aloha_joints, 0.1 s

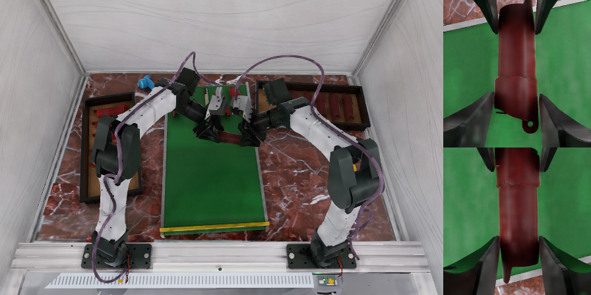R joints 21 101 77 -37 -40 -44, 346 -74 125, 12 73 -67, 98 -21 -5, 37. L joints -25 123 103 -54 59 68, 361 0 127, -23 -84 -50, -97 24 5, 41. Camera -182 6 952, 51 -1 -86, 0 -100 1
[-0.439, 2.148, 1.805, -0.949, 1.024, 1.186, 0.46, 0.368, 1.760, 1.345, -0.645, -0.699, -0.774, 0.41]

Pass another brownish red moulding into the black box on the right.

[-0.437, 2.146, 1.813, -0.952, 1.022, 1.191, 0.73, 0.361, 1.764, 1.360, -0.671, -0.695, -0.775, 0.18]
